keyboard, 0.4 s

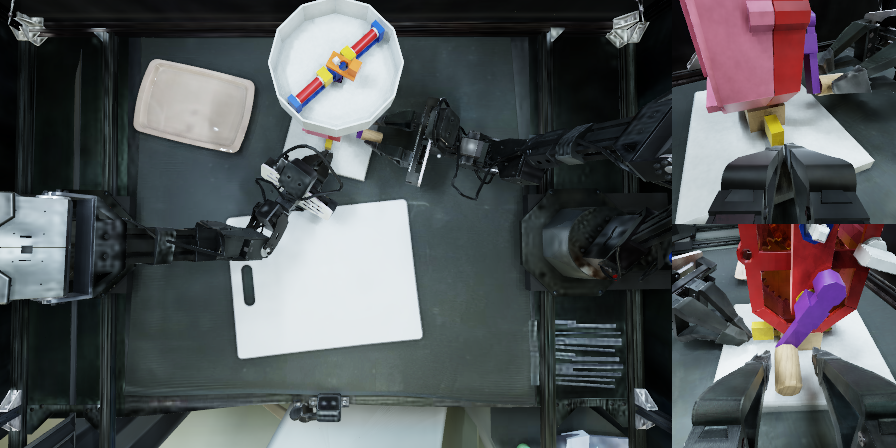R 74 632 185, -95 19 26, 26 0 96, 31. L -12 674 152, 54 35 77, 82 -1 -57, 0. Camera 701, 1 100 3, 100 -1 0

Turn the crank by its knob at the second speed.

R> f1 z2
